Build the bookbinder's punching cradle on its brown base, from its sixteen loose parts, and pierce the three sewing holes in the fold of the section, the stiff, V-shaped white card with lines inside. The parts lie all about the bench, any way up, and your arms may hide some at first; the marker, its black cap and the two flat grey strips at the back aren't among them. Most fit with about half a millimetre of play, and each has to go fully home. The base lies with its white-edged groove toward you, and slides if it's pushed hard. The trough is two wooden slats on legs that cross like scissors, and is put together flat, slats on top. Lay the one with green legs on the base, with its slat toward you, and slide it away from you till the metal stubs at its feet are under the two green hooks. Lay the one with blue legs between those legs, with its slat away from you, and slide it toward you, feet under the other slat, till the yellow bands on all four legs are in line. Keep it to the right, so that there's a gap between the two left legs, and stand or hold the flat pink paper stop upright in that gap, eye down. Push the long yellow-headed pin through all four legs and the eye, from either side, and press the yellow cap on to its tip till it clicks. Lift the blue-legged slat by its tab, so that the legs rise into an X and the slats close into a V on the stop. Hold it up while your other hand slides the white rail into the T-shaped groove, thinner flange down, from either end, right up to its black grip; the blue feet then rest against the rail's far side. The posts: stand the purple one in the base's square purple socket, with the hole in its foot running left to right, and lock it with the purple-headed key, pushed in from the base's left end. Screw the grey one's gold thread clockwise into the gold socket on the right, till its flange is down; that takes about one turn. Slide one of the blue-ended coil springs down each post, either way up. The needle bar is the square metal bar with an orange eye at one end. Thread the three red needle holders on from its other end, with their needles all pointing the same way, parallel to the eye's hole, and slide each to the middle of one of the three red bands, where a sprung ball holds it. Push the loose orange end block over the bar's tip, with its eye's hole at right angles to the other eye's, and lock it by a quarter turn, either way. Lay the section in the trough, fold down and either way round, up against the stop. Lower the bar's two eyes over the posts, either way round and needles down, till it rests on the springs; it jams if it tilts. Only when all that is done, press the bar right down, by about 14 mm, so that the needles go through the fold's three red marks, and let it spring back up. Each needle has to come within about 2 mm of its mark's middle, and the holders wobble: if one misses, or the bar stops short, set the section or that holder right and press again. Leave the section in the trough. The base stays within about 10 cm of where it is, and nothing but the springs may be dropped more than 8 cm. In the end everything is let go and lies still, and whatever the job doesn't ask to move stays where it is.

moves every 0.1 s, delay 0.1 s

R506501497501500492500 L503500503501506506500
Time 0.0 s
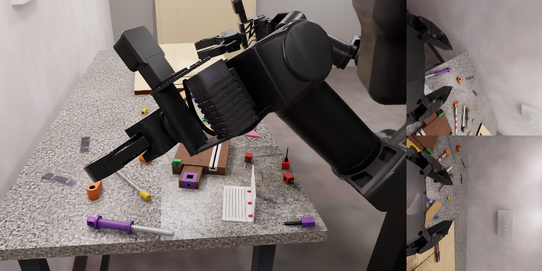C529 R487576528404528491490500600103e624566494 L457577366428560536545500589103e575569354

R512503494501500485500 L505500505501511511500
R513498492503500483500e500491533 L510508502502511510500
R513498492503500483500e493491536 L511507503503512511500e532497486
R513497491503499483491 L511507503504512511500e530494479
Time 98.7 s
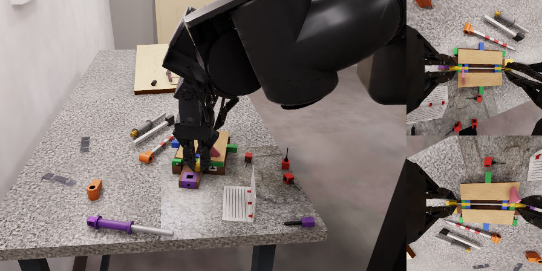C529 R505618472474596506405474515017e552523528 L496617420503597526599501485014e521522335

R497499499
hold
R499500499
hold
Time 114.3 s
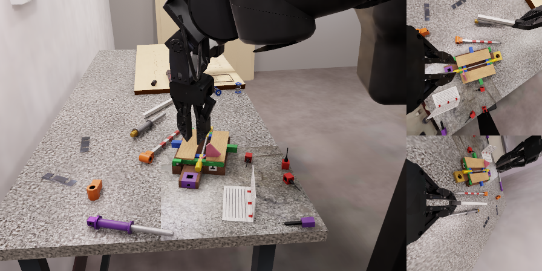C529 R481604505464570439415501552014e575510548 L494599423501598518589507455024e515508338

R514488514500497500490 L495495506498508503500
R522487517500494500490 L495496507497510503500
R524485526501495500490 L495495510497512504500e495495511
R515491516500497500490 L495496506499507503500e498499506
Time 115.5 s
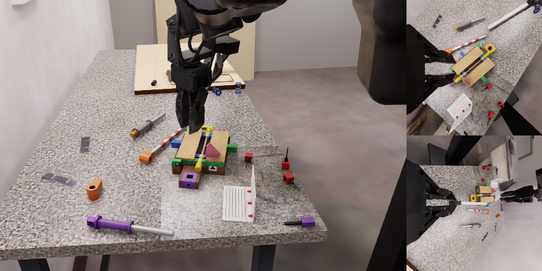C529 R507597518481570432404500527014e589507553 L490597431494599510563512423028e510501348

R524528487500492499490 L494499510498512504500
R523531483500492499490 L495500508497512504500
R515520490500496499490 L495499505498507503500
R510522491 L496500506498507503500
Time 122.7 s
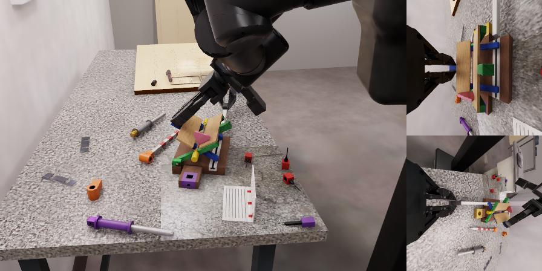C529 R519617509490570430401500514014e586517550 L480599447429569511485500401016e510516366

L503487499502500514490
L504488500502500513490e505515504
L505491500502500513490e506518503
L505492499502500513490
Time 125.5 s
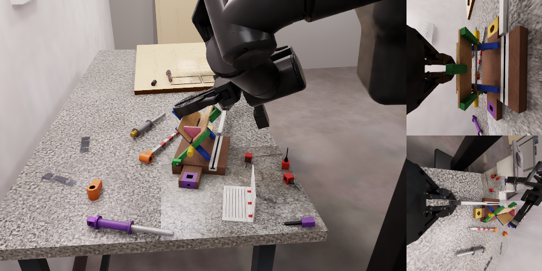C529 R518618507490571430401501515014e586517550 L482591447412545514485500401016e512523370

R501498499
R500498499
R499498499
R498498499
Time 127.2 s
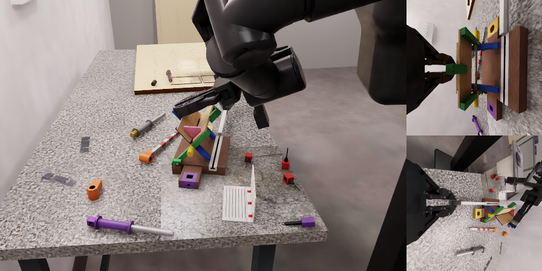C529 R519617507490571430401501515014e586516550 L482591447412545514485500401016e512523370

R498501499
R499501498
R499501497
R500502497
R500501498
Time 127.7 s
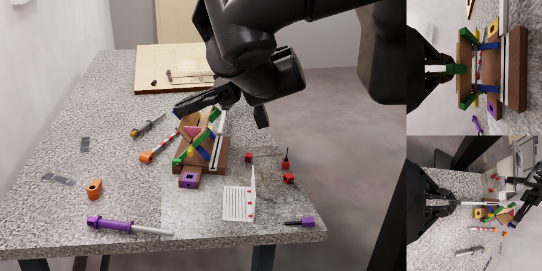C529 R518617506490571430401501515014e586516550 L482591447412545514485500401016e512523370

hold
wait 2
R500500498
R500500496499500501490
R499500494
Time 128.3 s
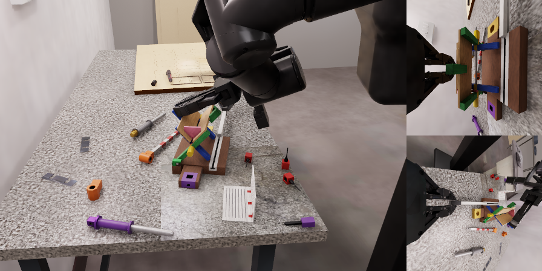C529 R518617505490570430401501515014e586516550 L482591447412545514485500401016e512523370

R499500493
R499499490
R498499489
R498499488
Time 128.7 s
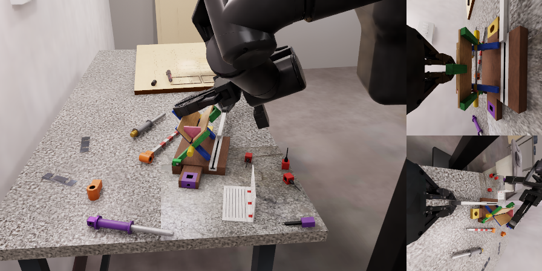C529 R518617502489570429401501515014e586517550 L482591447412545514485500401016e512523370

R498499486
R497499482
R496500480
R496499475
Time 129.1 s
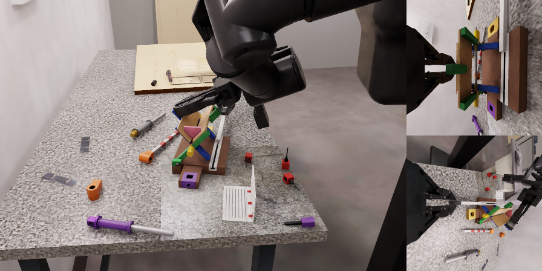C529 R517617496489570429401501515014e585516550 L482591447412545514485500401016e512523370

R495499470
R495499468
R495499468
R496499470
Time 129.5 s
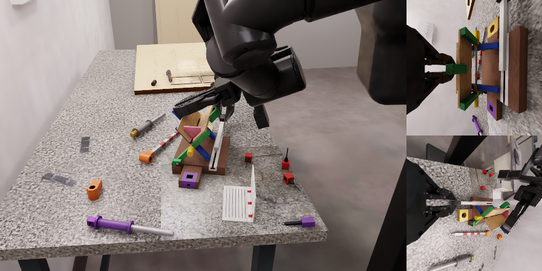C529 R515618485489570429401501516014e583517549 L482591447412545514485500401016e512523370

R496499473
R497499480e498506497
R498499484e499506498
R498499485
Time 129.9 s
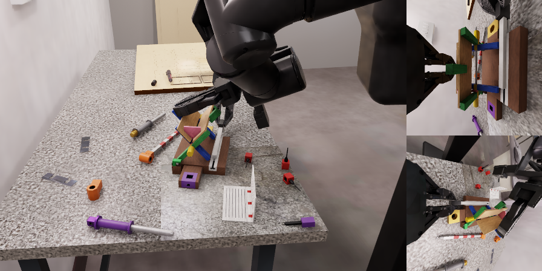C529 R514618476489570430401500515014e581518548 L482591447412545514485500401016e512523370

R498499486
R498499488
R499499490
R499499493
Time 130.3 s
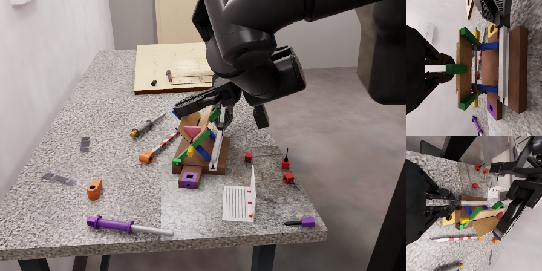C529 R513618471489570429401500515014e580519547 L482591447412545514485500401016e512523370

R499499493
R499499492
R499499491
R499499494
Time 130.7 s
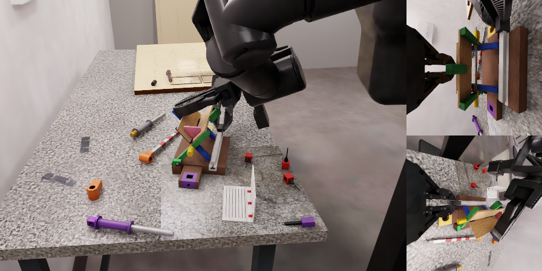C529 R513618469489570429401500515014e579519547 L482591447412545514485500401016e512523370

R500499497
R500499497
R500499497
R500499497
R500499497
R500499497
R500499497
R500499498
R500499498
R500499497
R500499497
R500499497
R500499497
R500499499 L500503500499500497490
R500500500 L500506500499501495490
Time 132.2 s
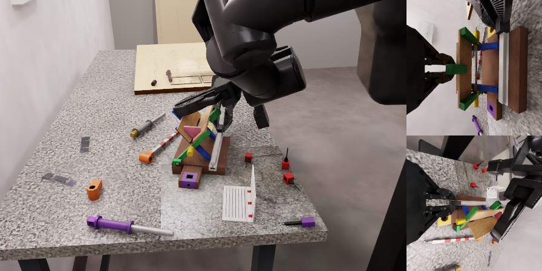C529 R512618468489570430401500515014e579520547 L482591447412546513485500401016e512523370

R500500500500500500514 L499502501
R500500500500500500511
R500500500500500500509
hold
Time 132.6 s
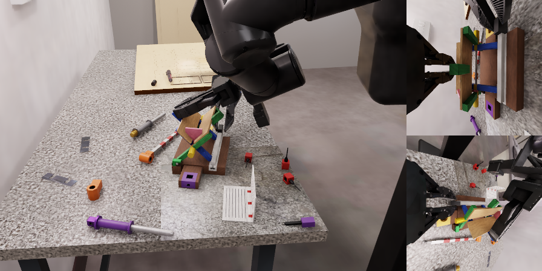C529 R513617468490570429401500515022e579519547 L481593447414549514485500401016e512522369

hold
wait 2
R501490511
R503479522
R500484518 L500500500500500500514e502506495
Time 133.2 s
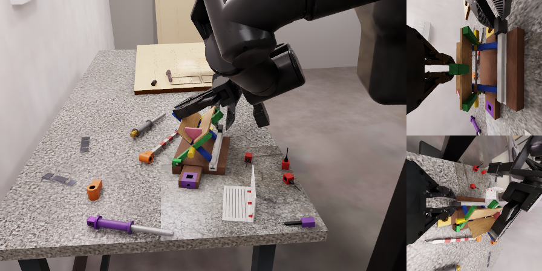C529 R514615470490570429401501515023e580519547 L481592447414549514484500401016e512522369

R498494506 L500500500500500500511e502506495
L501502499500499499508
L502503498
L501503498
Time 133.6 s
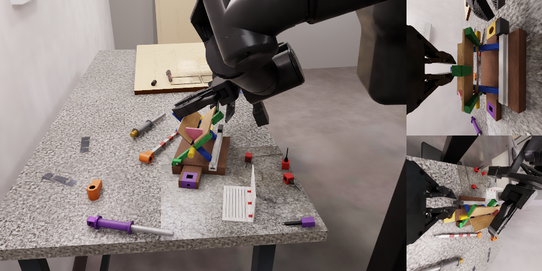C529 R513613473489570430401500515023e582516549 L481592448414548514484501401024e512523368

L501503498
L501503498
L505488497
L509473496
L512470490505498500500
L513477481509495499500e503503476
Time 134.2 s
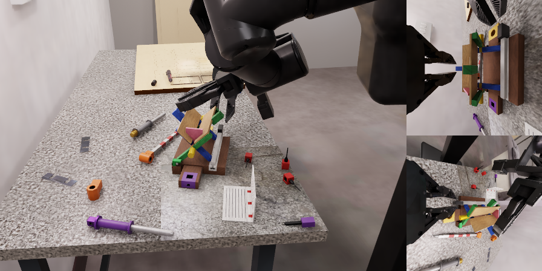C529 R513612473489570429401500515023e582516549 L484585447414549514485501401024e512521367

L511492476512492497500e508516472
L508499478515491496500
L507505478515490495500
L506506479515490495500
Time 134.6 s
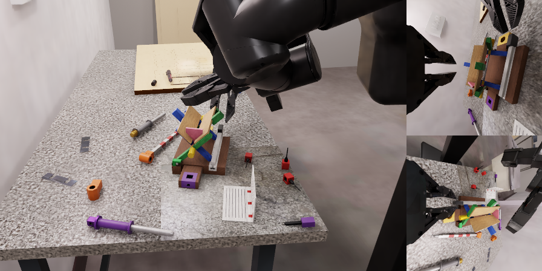C529 R513612473489570429401500515023e582516549 L487580440413548515495521402024e514525357

L505507479516490496500e521528473
L504507479516490496500e525531471
L505511477515489494500
L505510478515490495500
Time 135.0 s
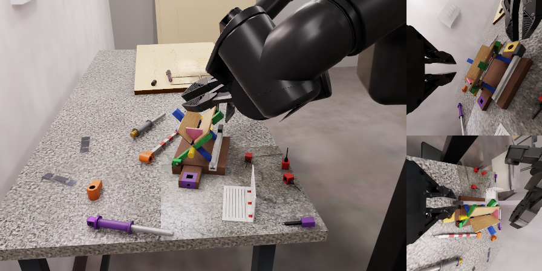C529 R513612473489570429401500515023e582516549 L488580432413548515509544410024e521534348

L504509479516490496500e528524477
L503510479516490496500e532525476
L505513477515490494505
L505513478515490494505
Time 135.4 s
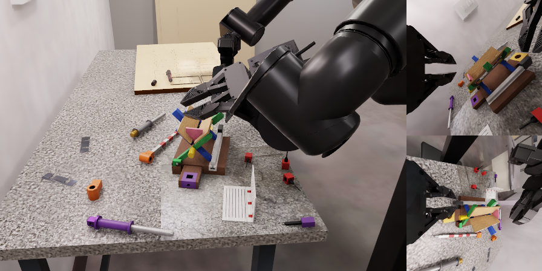C529 R513612473489570429401500515023e582516549 L488582425414548515522563425025e531543340

L503510480516490496505e528517484
L502510480516490496500e532518484
L505514477515490494500
L505513479515490495500
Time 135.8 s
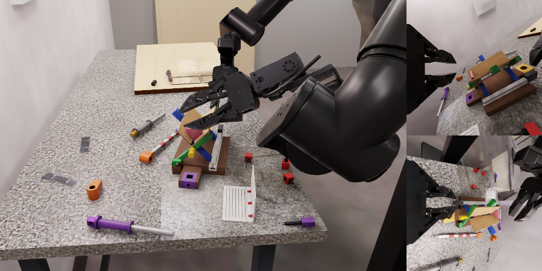C529 R513612473489570429401500515023e582516549 L488584418414549515534577446030e541548335

L503511481516491496500e523509490
L502511481516491496500e524508489
L504513479516490495500
L504512481516490495500
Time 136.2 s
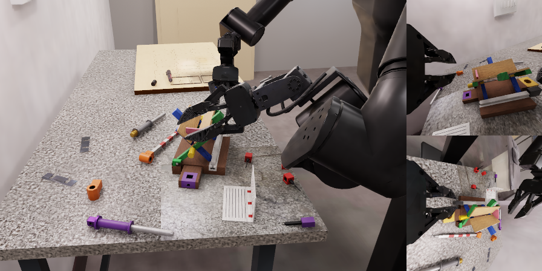C529 R513612473489570429401500515023e582516549 L488587410414549515543586471030e549551330

L503510482515491496500
L505511480516490495500
L505512479516490495505
L503510480516491496505e558504482
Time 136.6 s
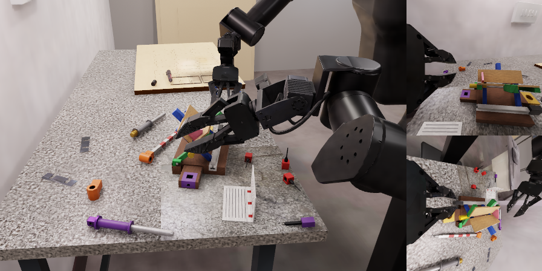C529 R513612473489570429401500515023e582516549 L487590404414549516549587498030e560553325

L503512478516490495505e562503486
L505517475516489494500
L505516478516489494500
L503514477516489495500
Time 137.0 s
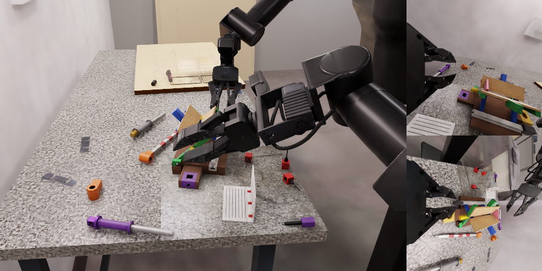C529 R513612473489570429401500515023e582516549 L486593397414549517551582525035e580553320

L502514479516490496500
L502515477515490495500
L502517477515490495500
L500515479515490496500
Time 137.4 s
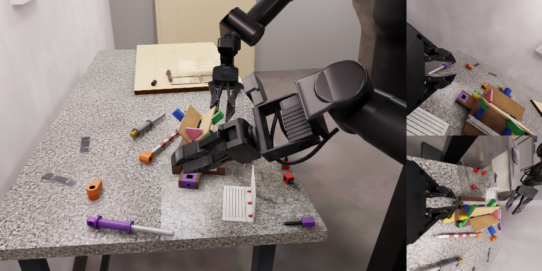C529 R513612473489570429401500515023e582516549 L486597391414549518550570551035e596553321

L500517479515489495500
L499515480516489496500
L499515481516490496500
L499516480515490496500
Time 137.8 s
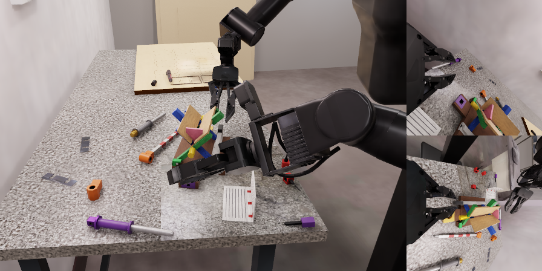C529 R513612473489570429401500515023e582516549 L484601384414548518545553572035e608553326

L498516481515490496500
L498516483516490496500
L496516483516490496500
L496516484516491496500
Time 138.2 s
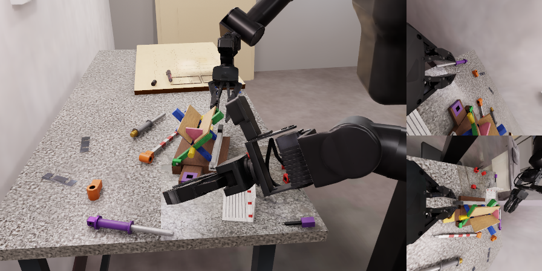C529 R513612473489570429401500515023e582516549 L482606378414548517536532588035e614554332

L494515485516491496500
L493514487515491497500
L494509492509494498500
L495508496505496499500
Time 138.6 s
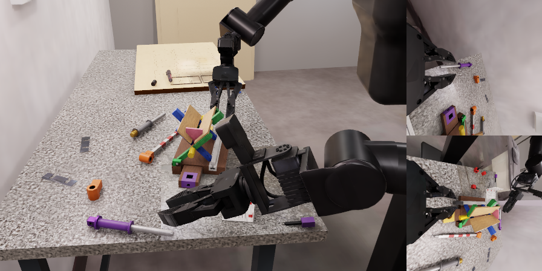C529 R513612473489570429401500515023e582516549 L480612372414549517525511596035e615557339

L494506498505498499500e492502496
L494508499504498499500e491501492
L494506498502499500500
L496507501503499499500
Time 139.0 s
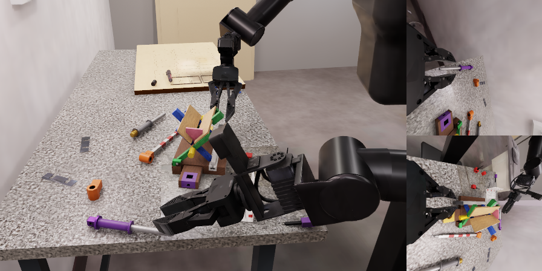C529 R513612473489570429401500515023e582516549 L478614370414548516521505598035e613558339

L496506500503499499500
L495505500503499499500
L496505499e494500494
L498502500e495499492
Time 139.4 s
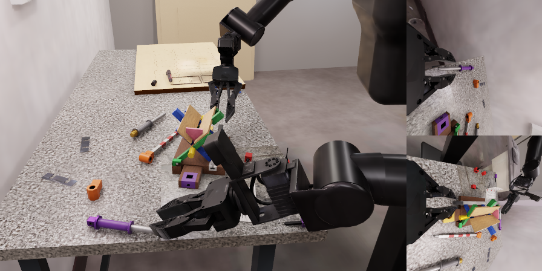C529 R513612473489570429401500515023e582516549 L476616370414548516519501598035e612559340

L500502501
L501501503
L501501502
L501501502
L501501502
L501501502
L501501502
L501501501
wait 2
L493505502501500500487
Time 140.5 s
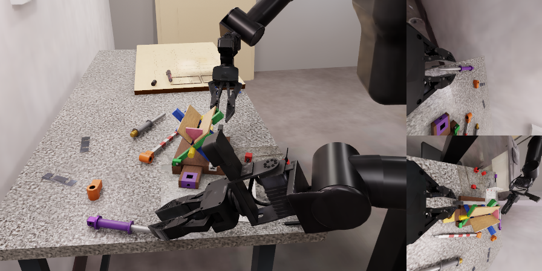C529 R513612473489570429401500515023e582516549 L476616370414549517520501598035e610559338

L487509504501500500487
L484508504500500500490
L486505504
L489505503
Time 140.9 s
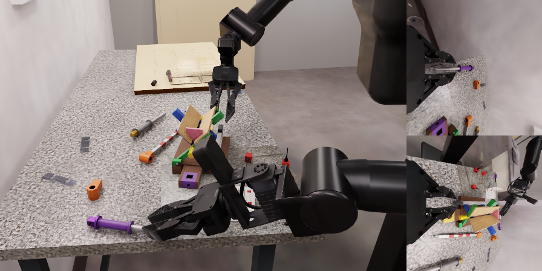C529 R513612473489570429401500515023e582516549 L471619371414549517520500598024e606561339

L494504502
L495502502e493500496
L494502502e492500495
L493503501
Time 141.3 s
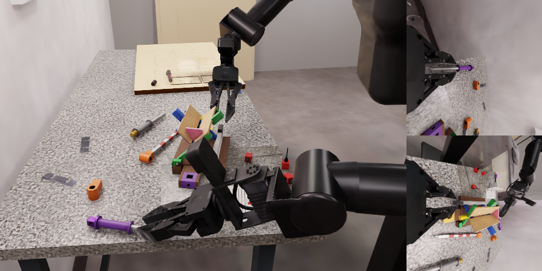C529 R513612473489570429401500515023e582516549 L469621372414549517520500598024e603562339

L493503501
L493503502
L495502501
L498500501
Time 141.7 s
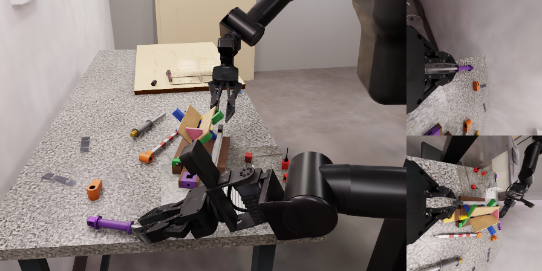C529 R513612473489570429401500515023e582516549 L466622372414549517520501598024e601563339

L500500501501500500476
L500500501501500500476
L500501500500499500485
L500501499500499500489
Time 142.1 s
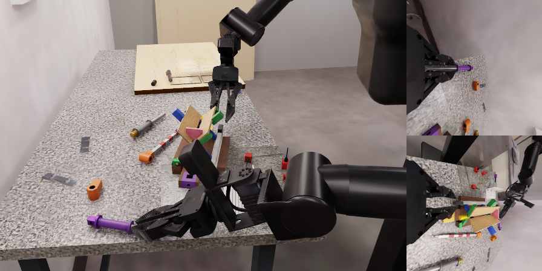C529 R513612473489570429401500515023e582516549 L466622372414549517520500598012e600563339

L500501500500500500489
L500501500500500500489
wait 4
L500489501
L500478501
L501459496
